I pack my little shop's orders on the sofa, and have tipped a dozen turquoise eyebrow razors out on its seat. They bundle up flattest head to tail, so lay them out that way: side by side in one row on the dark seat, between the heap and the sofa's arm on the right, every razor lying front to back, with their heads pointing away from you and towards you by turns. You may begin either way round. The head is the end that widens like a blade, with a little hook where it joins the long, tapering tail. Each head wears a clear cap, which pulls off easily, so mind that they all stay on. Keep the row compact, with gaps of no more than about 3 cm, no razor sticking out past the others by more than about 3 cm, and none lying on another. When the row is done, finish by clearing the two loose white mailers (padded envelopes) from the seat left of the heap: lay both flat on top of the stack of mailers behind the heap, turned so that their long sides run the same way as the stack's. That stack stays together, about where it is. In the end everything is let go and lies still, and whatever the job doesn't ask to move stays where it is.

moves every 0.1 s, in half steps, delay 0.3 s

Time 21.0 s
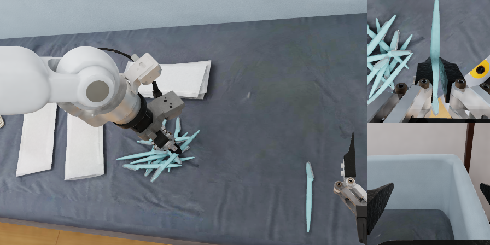C558 R529621304515498599599503485098e500600145 L441686336516599497564488424010e363554312

L506500497496474499491e513482508
L501500496496488501491e518476510
hold
hold
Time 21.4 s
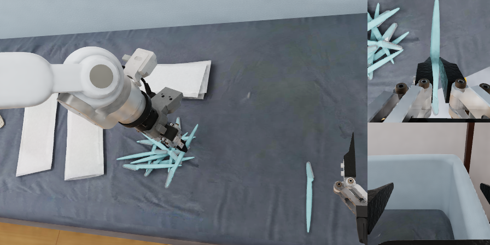C558 R529621304515498599599503485098e500600145 L443686336517598497583484446010e363557312

hold
hold
hold
hold
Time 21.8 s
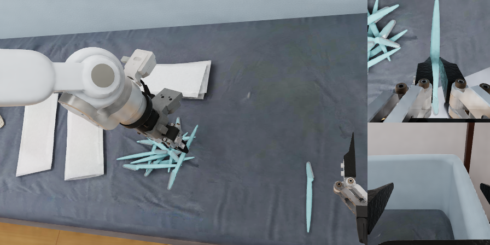C558 R529621304515498599599503485098e500600145 L444686335518598497586483451010e365554313

hold
L521502493499496496491
L544504483497492494491
L575508471495490491491
L592512466494488487491
L605518460494486485491
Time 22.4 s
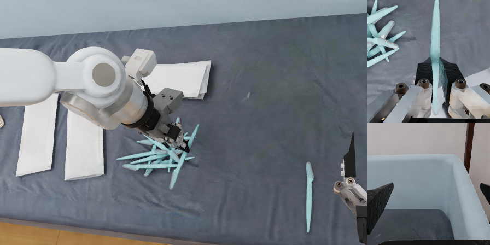C558 R529621304515498599599503485098e500600145 L446686335519598497587482453010e366555313

L611524458494484485491e551552501
L615530457492484485491
L613536457490486485491
L603542461492486487491
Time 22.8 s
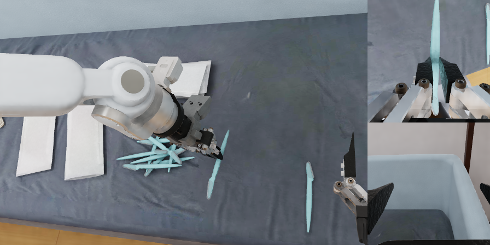C558 R529621304515498599599503485098e500600145 L465688328528596496589472463010e374562314

L596546464492486487491e542590470
L578552468492490489491e533592465
L563556473493490491491
L540554484495494495491
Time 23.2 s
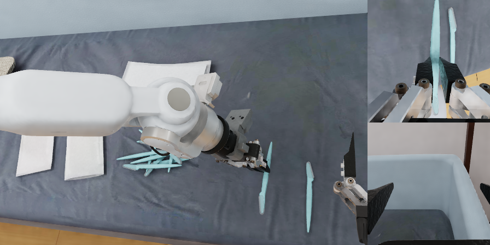C558 R529621304515498599599503485098e500600145 L484694322537593494589463473010e384572313

L523552491
L506544497e513540476
L499534496e502538475
L499518496
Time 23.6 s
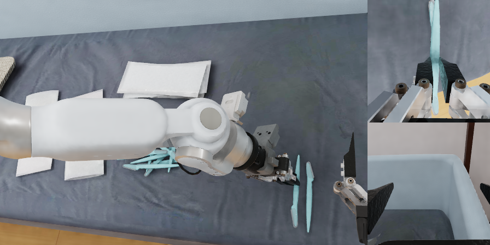C558 R529621304515498599599503485098e500600145 L497704317543590492588456480010e391586307

L502506498
hold
hold
hold
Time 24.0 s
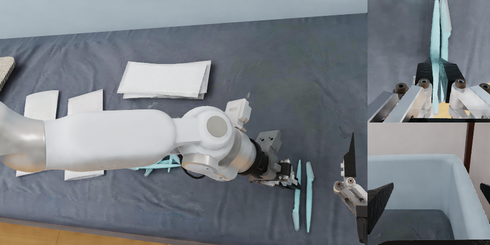C558 R529621304515498599599503485098e500600145 L498711317543590493588457480010e393592303

hold
hold
hold
hold
L500500500500498500514
L500500500500498500507
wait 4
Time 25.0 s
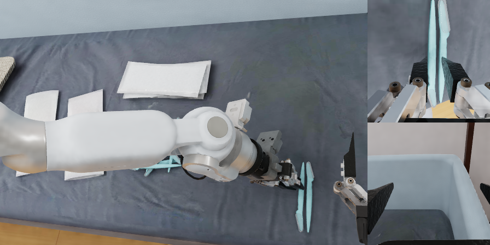C558 R529621304515498599599503485098e500600145 L498711317543590493588456481017e393592303

L488480502502506502500
L477462505505510503500
L448448520513524506500
L423448523520536509500
L399456531522546513500e437440525
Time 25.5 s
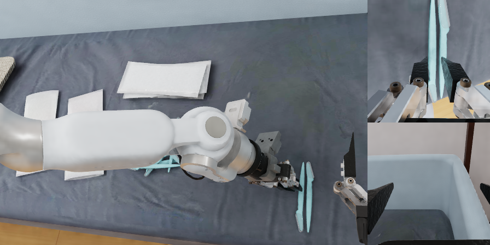C558 R529621304515498599599503485098e500600145 L497709316542590492588457478017e391590304

L391462532522552513500e440436521
L386472535520552513500
L384480535520554515500
L382486535519554517500
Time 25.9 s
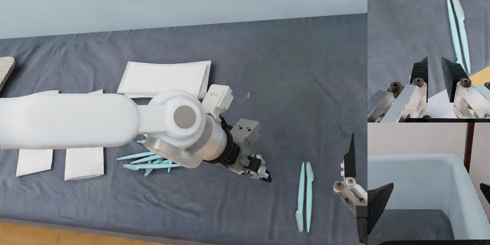C558 R529621304515498599599503485098e500600145 L480700321533594494580468449017e381579309

L384488535517554518500e489414522
L384492537513554518500e503412522
L380496540513556518500
L390502536511552517500
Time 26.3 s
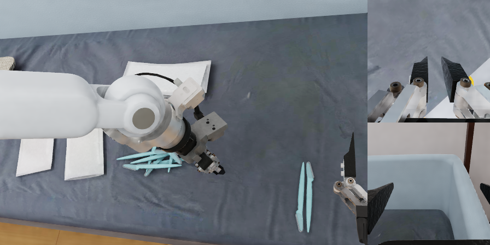C558 R529621304515498599599503485098e500600145 L460697326523597496559483421017e373568312

L397504531509548517500
L411506529506540515500e530450512
L427506527504534512500e536458511
L439506525504528512500
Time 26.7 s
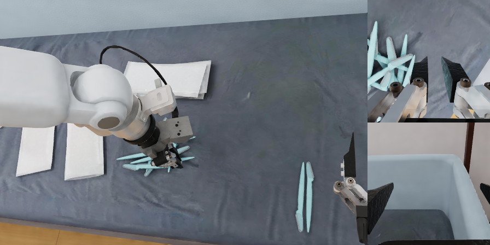C558 R529621304515498599599503485098e500600145 L435697333509600498520496402017e374552316

L451508521503522510500
L476504514503512504500
L491500509
L499498506
